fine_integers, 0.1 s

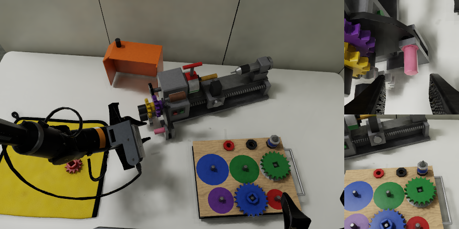R 117 -285 267, 86 13 -50, 11 -99 -7, 100. L 310 40 92, 49 -64 -59, -87 -32 -37, 33. Camera 6 -54 708, 51 3 -86, 6 -100 0
11728,-28481,26709,-26225,-928,-15039,9980,31045,4029,9223,20113,-17039,13084,3336

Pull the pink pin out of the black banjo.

11733,-28486,26715,-26227,-928,-15042,9980,31767,2686,7750,20105,-17022,13161,3236
